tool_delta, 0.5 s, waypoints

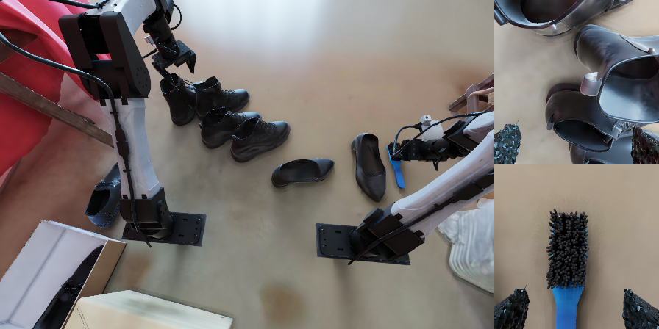R 530 642 357, 6 91 42, 100 -2 -8, 65. L -238 475 572, 5 100 5, 76 -7 65, 75. Camera 719, -4 89 45, 100 4 0

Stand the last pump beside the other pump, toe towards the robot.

R500500500500500500501 L506524504496497514501
